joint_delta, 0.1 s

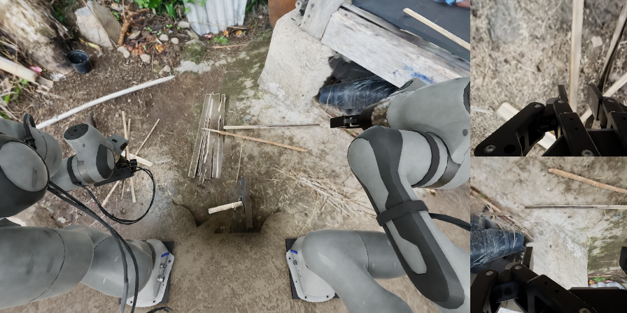R joints -3 -64 -6 -162 -3 126 -6, 349 -357 394, 49 0 -87, -1 100 -1, 88. L joints -21 -2 44 -163 4 162 2, 337 441 49, 0 0 -100, -30 96 0, 27. Camera -6 -5 903, 44 -2 -90, -2 -100 2

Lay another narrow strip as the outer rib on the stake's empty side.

L490521499501448516538499
